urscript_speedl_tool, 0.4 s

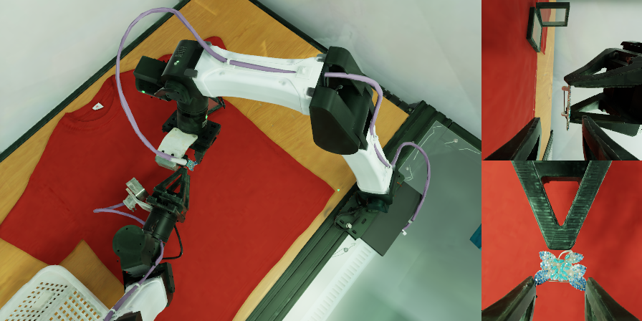R -109 646 215, -14 91 -40, -93 2 37, 39. L -125 658 170, 37 10 93, 0 -99 10, 34. Camera 747, 0 95 30, 100 0 0

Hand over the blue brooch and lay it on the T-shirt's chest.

speedl(in_tool([0.003, 0.000, 0.000, 0.00, 0.01, 0.00]), a=5) # right
rq_move(161) # right
speedl(in_tool([-0.001, 0.003, 0.001, -0.01, -0.02, 0.00]), a=5) # left
rq_move(155) # left
